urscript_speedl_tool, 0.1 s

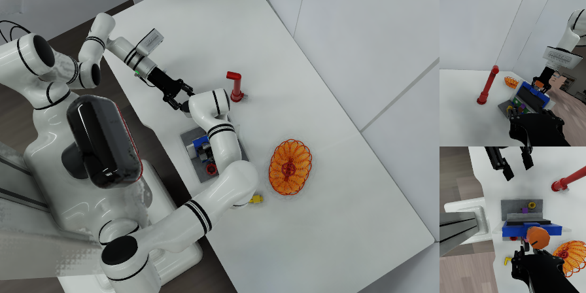R -2 1227 311, 6 99 -12, 92 0 40, 28. L -106 1221 479, 77 29 -57, -43 -42 -80, 55. Camera 1347, -1 96 27, 100 1 0

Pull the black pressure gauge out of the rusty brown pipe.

speedl(in_tool([-0.016, -0.002, 0.112, 0.00, -0.02, 0.09]), a=5) # right
rq_move(129) # right
speedl(in_tool([0.000, 0.000, 0.000, 0.00, 0.00, 0.00]), a=5) # left
rq_move(0) # left
